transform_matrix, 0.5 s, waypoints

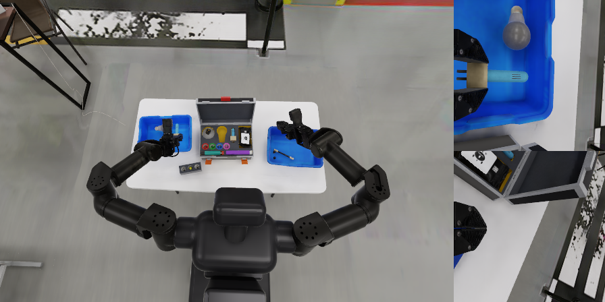R 569 -233 201, 61 37 -71, 52 -86 0, 0. L 511 342 106, 56 5 -83, 8 -100 -1, 34. Camera 26 19 1330, 31 2 -95, 5 -100 0
right matrix: 0.604 0.518 0.606 0.569 0.364 -0.855 0.368 -0.233 0.709 -0.002 -0.705 0.201; gripper: 0.000
left matrix: 0.825 0.082 0.559 0.511 0.065 -0.997 0.050 0.342 0.561 -0.005 -0.828 0.106; gripper: 0.034

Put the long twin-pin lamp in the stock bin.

right matrix: 0.604 0.519 0.605 0.569 0.365 -0.855 0.369 -0.234 0.709 -0.002 -0.706 0.200
left matrix: 0.849 0.027 0.527 0.539 0.022 -1.000 0.015 0.344 0.527 -0.002 -0.850 0.067; gripper: 0.020
